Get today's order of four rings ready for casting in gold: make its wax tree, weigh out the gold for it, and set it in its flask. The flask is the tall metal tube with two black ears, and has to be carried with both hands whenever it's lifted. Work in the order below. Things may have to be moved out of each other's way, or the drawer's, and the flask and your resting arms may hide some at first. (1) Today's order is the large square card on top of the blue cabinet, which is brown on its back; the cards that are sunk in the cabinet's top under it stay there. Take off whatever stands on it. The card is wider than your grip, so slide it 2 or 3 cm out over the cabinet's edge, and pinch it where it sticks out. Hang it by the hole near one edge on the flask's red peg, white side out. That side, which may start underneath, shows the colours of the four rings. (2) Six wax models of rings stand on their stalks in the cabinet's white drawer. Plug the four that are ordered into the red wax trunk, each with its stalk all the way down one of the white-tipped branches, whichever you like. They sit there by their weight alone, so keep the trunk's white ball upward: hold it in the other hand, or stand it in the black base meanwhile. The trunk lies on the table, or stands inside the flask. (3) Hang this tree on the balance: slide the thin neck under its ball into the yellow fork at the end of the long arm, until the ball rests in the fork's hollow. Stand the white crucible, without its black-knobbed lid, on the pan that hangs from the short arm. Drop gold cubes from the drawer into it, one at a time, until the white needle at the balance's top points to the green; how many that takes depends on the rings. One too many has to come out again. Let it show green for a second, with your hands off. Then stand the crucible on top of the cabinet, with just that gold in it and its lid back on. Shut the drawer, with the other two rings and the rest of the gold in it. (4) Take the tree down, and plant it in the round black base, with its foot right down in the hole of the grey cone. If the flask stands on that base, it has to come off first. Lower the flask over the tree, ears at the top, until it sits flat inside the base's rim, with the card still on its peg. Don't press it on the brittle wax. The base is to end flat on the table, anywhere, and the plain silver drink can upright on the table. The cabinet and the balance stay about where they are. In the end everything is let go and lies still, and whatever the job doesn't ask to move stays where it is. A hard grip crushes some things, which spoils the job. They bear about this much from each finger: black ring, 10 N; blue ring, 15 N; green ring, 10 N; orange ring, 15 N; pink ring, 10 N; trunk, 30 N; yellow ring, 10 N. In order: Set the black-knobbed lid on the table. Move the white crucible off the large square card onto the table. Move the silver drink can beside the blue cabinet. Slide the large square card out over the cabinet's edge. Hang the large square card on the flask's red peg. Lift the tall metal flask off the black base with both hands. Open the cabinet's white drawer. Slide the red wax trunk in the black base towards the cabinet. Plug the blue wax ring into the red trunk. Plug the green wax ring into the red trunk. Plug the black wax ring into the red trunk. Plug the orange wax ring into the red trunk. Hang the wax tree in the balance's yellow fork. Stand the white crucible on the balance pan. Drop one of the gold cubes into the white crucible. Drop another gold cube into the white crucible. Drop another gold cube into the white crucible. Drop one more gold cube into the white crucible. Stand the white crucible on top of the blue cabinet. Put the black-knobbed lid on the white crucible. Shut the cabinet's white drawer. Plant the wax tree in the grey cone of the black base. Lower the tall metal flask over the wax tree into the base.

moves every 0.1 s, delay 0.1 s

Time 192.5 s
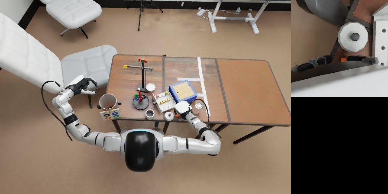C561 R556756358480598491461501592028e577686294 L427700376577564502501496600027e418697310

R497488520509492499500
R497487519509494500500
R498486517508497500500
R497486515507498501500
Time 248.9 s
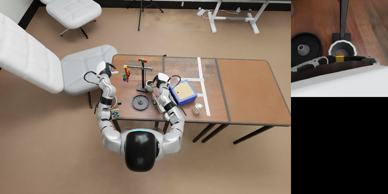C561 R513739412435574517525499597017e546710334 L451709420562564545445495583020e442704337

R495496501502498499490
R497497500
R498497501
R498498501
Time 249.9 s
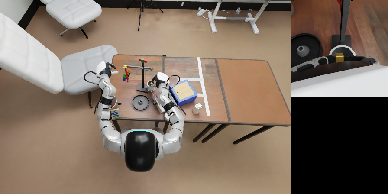C561 R512738413435574518523497597017e545710334 L451709420562564545445495583020e442704337

R504495498500500500511
R509490496
R512490492
R511492491
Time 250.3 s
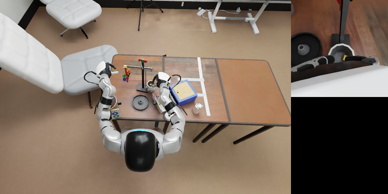C561 R514736412436575518523496597020e547709334 L451709420562564545445495583020e442704337

R507495491
R507498493
R507500493
R508501493
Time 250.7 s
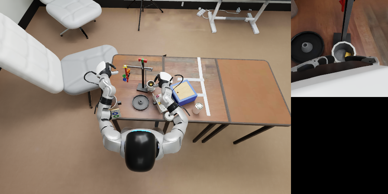C561 R516734410436575518522495597020e550709333 L451709420562564545445495583020e442704337

R508500493
R508500493
R506501494
R504501496
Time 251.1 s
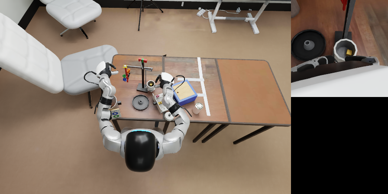C561 R518733408436575518522495597020e552709331 L451709420562564545445495583020e442704337

R502502497
R503503498
R503503498
R503503498
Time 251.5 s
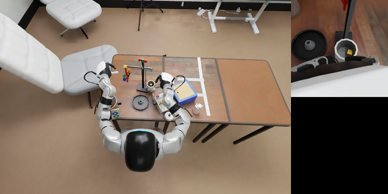C561 R518732408436575518522495597020e553709331 L451709420562564545445495583020e442704337

R502503498
R501502499
hold
hold
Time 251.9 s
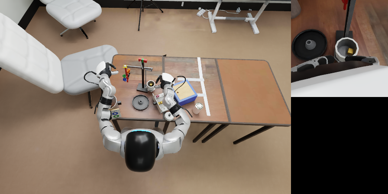C561 R519733407435574518523497597020e554709331 L451709420562564545445495583020e442704337

hold
R503499497502498496500
R506498495504495493500
R507498491506491487500
R509498490507489484500
R509500489508489482500
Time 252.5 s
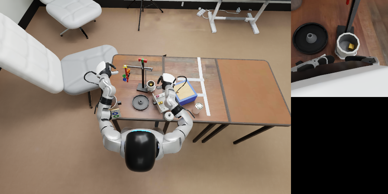C561 R522733405441579517517492598020e557708329 L451709420562564545445495583020e442704337

R510502489507489481500
R510505489506490480500
R508507489505490480500
R511509489505491480500
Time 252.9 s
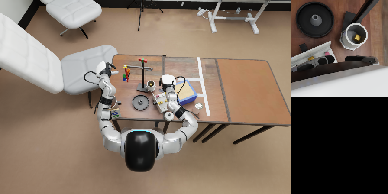C561 R526734401459590516501483599020e562706325 L451709420562564545445495583020e442704337

R512510489504491480500
R511511489504491480500
R512510490504492480500
R512510490505492480500
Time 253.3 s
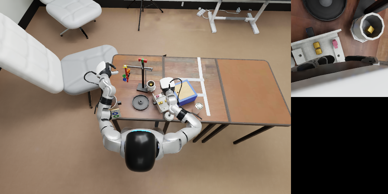C561 R529738397479597515486482597020e566704322 L451709420562564545445495583020e442704337

R513510490505492479500
R513509491505492480500
R512509491504492480500
R510508492504493483500
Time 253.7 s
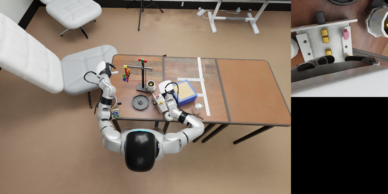C561 R534742392501598518472483594020e568702320 L451709420562564545445495583020e442704337

R510506493504494484500
R508505495503495488500
R507507496502496490500
R506511498502498493500
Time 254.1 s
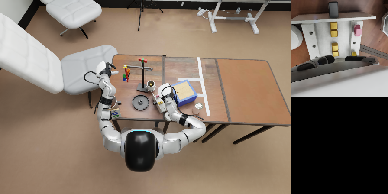C561 R536745389516596521462487591020e569701319 L451709420562564545445495583020e442704337

R505513500502499496500
R504513502502500498500
R504506503
R503505503
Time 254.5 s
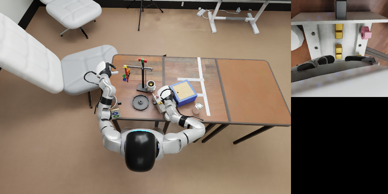C561 R537749388520596521459489591020e569703318 L451709420562564545445495583020e442704337

R503505503
R503507503
R503507503
R503508503
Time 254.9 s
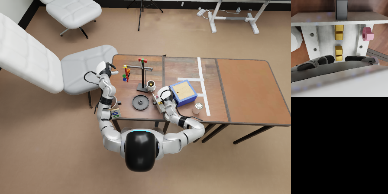C561 R538752388520596521459488591020e569704318 L451709420562564545445495583020e442704337

R503505503
R502502503
R501500502
hold
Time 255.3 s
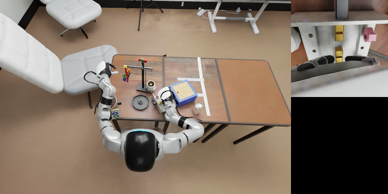C561 R538753389521595522460488591021e568705318 L451709420562564545445495583020e442704337

hold
R501500502
hold
hold
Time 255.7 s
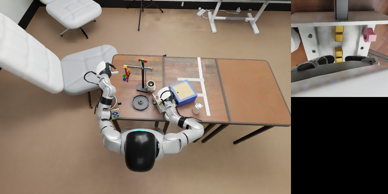C561 R538754389521595522459488591021e568705318 L451709420562564545445495583020e442704337

hold
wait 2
R500504500
R500508500
R500511501
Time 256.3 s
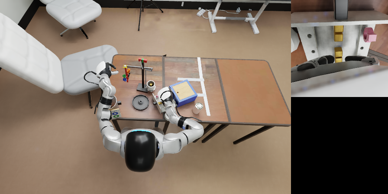C561 R538754389521595522460487591021e568706318 L451709420562564545445495583020e442704337

R501512501
R501513500
R501513499
R500508499
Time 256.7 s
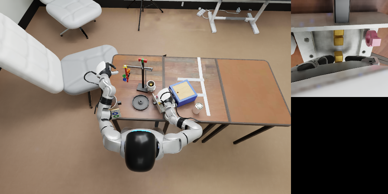C561 R538758390520595523460487591021e567708318 L451709420562564545445495583021e442704337

R500504499
R501503500
R501504500
R501504500
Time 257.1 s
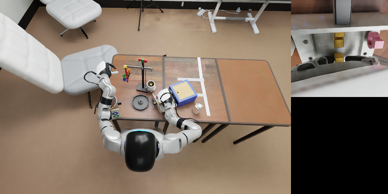C561 R538759390521595523460487591021e566709318 L451709420562564545445495583021e442704337

R500503498
R499503498498500500483
R499503498498500500483
R499503498498500500492
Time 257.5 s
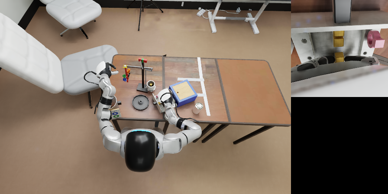C561 R539760390521595523460486591018e566709318 L451709420562564545445495583021e442704337

R500502498499500500495
R500502498499500500495
R499502498499500500495
R499496498
R499490498
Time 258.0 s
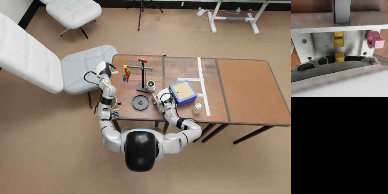C561 R539760390521595523460487591017e566709318 L451709420562564545445495583021e442704337

R500483499
R498477501
R498471503
R495468503502500502490
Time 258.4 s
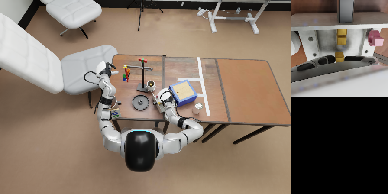C561 R538756388522596520460490591017e568706318 L451709420562564545445495583021e442704337

R494471504502501506490
R494476505502502510490
R492480507502502514490
R493479509502503515490
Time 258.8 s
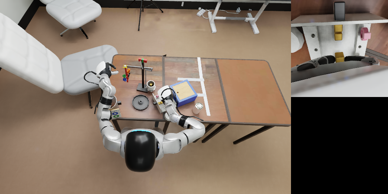C561 R536749388515597519462488592017e569703318 L451709420562564545445495583021e442704337

R491479511502503518490
R489479513501504520490
R489479516501505522490
R490478518500507522490
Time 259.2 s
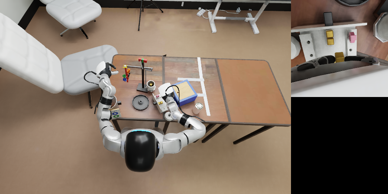C561 R533744391495598518468482593017e569703318 L451709420562564545445495583021e442704337

R489479518499507522490
R488480517498507522490
R490479519498509522490
R488478519498509522490
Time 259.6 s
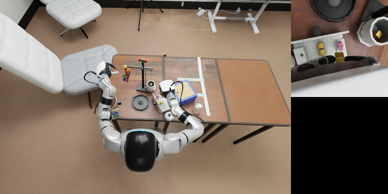C561 R528740395472595514481480596017e567704320 L451709420562564545445495583021e442704337

R489478520498511521490
R490480519496512520490
R490482518495513519490
R493485518494514517490
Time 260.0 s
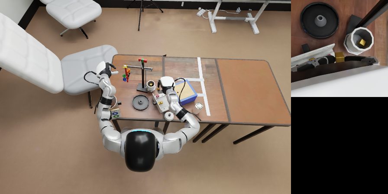C561 R523736400451586514497483598017e563707324 L451709420562564545445495583021e442704337

R491490515494513515490
R493494514494513513490
R498498513495513509490
R496500511495510507490
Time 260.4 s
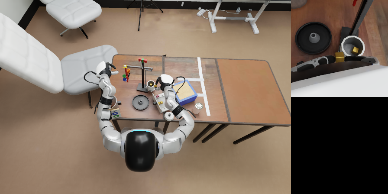C561 R518734405438577514514493599017e557708329 L451709420562564545445495583021e442704337

R494501512498507504490
R492502512500505503490
R492502511501503501490
R496498509
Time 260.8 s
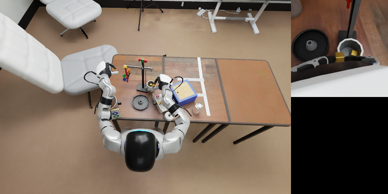C561 R515737407435574515521499598017e552709332 L451709420562564545445495583021e442704337

R499497509503502499490
R496497508503500499490
R494497508503500499490
R494497508503500499490
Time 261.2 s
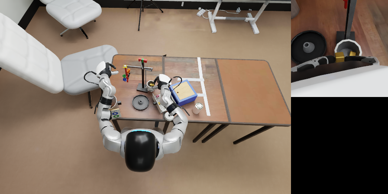C561 R514739409434574515523500597017e550709333 L451709420562564545445495583021e442704337

R493497508503500499490
R495498507503500498490
R500497506503501498490
R500496504503500498490
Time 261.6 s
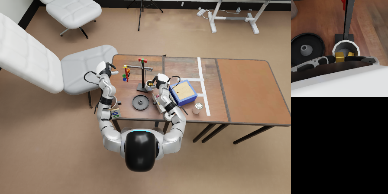C561 R512739411434574516523499597017e548709334 L451709420562564545445495583021e442704337

R501495504503500498490
R501496503
R501496503
R501496503
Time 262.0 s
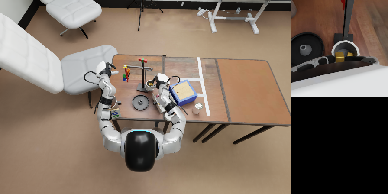C561 R512739411435574516523498597017e547709334 L451709420562564545445495583021e442704337

R500496502
R499497501
R499498501
R499498501
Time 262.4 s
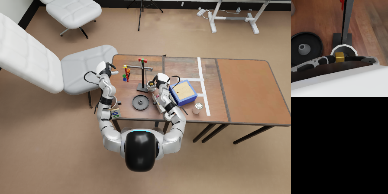C561 R512739411436575518523497597017e547709334 L451709420562564545445495583021e442704337

hold
hold
hold
hold
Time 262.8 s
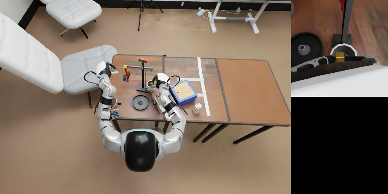C561 R512738412436574518523496597017e547709334 L451709420562564545445495583021e442704337

R500500500500500500516
R500500500500500500516
R504495498500500500511
R509491496500500500505
R509490492
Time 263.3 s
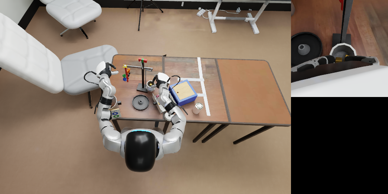C561 R513737412436575518523496597020e548709334 L451709420562564545445495583021e442704337

R511492491
R507495491
R505499492
R506500493
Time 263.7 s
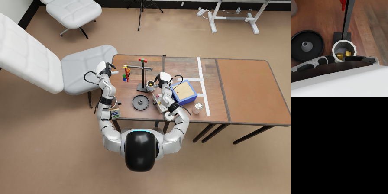C561 R516734409437575519522494597020e552708332 L451709420562564545445495583021e442704337

R506500493
R507500493
R508500493
R507501494
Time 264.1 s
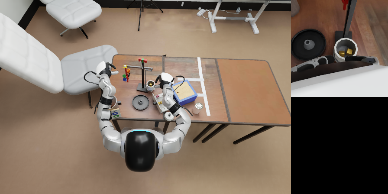C561 R518733408437575519522494597020e554708331 L451709420562564545445495583021e442704337

R504502496
R502503497
R502503497
R502503497
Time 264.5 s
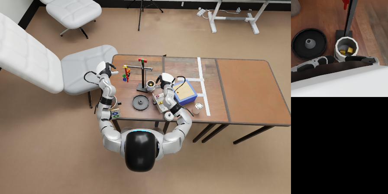C561 R519732407437575519522494597020e555708331 L451709420562564545445495583021e442704337

R502503498
R502502499
R501501499
R501502499
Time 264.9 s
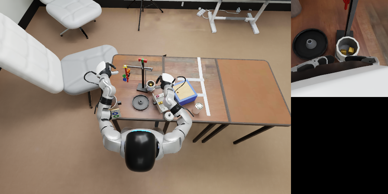C561 R519733407436574518522496597021e555708330 L451709420562564545445495583021e442704337

hold
hold
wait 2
R503498497502496498500
R505498494505493496500
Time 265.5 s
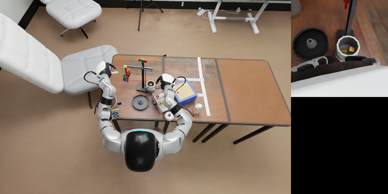C561 R520733406436575518522496597021e556708330 L451709420562564545445495583021e442704337

R505497488507487493500
R506497486509485491500
R510499485510483489500
R506504482509482488500
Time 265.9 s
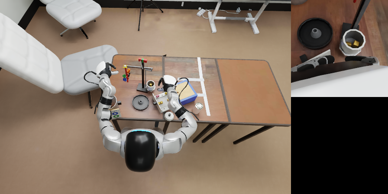C561 R524734402441579514509489599021e562707324 L451709420562564545445495583021e442704337

R504507481507481487500
R506509481507483486500
R506511481506483487500
R506513481505484487500
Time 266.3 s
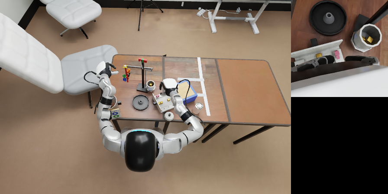C561 R527737395452587509487483598021e568706317 L451709420562564545445495583021e442704337

R506512483504487489500
R505512484503488490500
R502512486502490492500
R501513488501492494500
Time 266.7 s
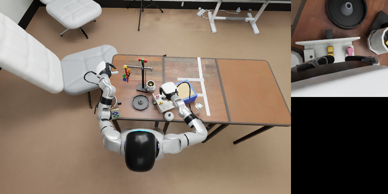C561 R529742388463593505468483593021e571704313 L451709420562564545445495583021e442704337

R501515493500496497500
R502516497
R503514501
R503510501
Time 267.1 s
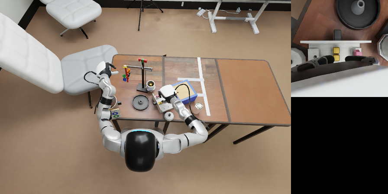C561 R529747385467594502461484591021e572704312 L451709420562564545445495583021e442704337

R502508501
R502508501
R502509501
R502509501
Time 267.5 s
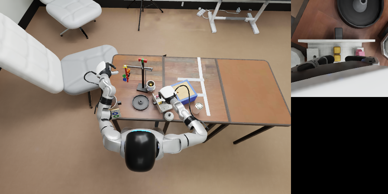C561 R529750385467595503461484591021e571705312 L451709420562564545445495583021e442704337

R502509501
R502508501
R502505501
R502502501
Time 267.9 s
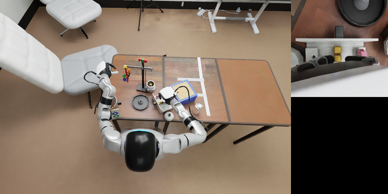C561 R529752385468595503461484591021e571706312 L451709420562564545445495583021e442704337

hold
hold
hold
hold
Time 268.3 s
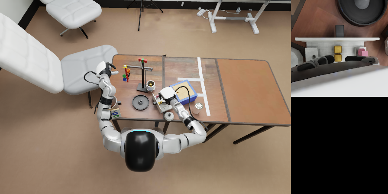C561 R529753385468595503462484591021e571706312 L451709420562564545445495583021e442704337

hold
hold
R500503500
R500508500500499501500
R501511500
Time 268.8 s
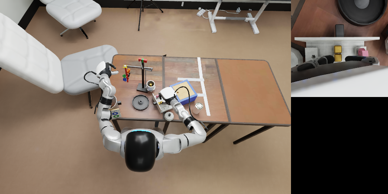C561 R529753386467594503462484591021e571707312 L451709420562564545445495583021e442704337

R501513498499498501500
R502514497
R502514497499499501500
R501510498
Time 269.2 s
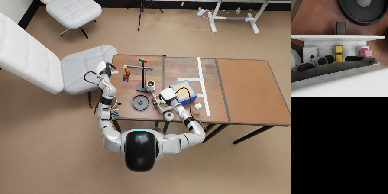C561 R530757386464593502462483591021e570708312 L451709420562564545445495583021e442704337

R501505499
R500504499
R500505498
R500504499
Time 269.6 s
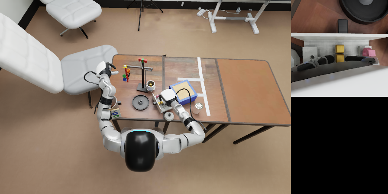C561 R530759385464593502462483591021e570709312 L451709420562564545445495583021e442704337

R500503499
R500502499499499499482
R500502499500499499482
R499501499500499499494
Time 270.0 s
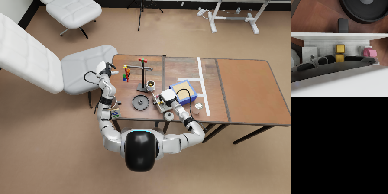C561 R530759385464593502462483591017e569709312 L451709420562564545445495583021e442704337

R500501499500499499495
R499501499500500500495
hold
R500495499
